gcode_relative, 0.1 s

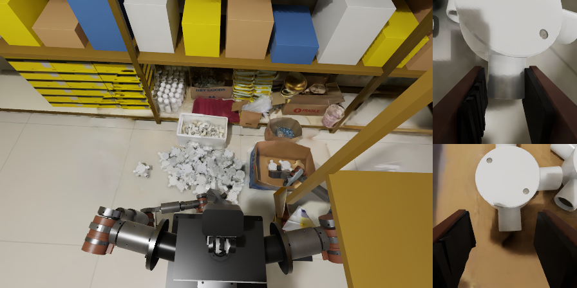R 514 -416 77, 49 8 -87, 4 -100 -6, 41. L 295 -54 76, 14 -54 -83, -75 -61 26, 23. Camera -89 23 1607, 47 0 -88, 3 -100 2

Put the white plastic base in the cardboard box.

T1 G91 G1 X0.0 Y0.0 Z0.0 A0.0 B0.0 C0.0 S42.2
T2 G91 G1 X1.1 Y-2.3 Z25.4 A-0.6 B-0.1 C-0.9 S0.0
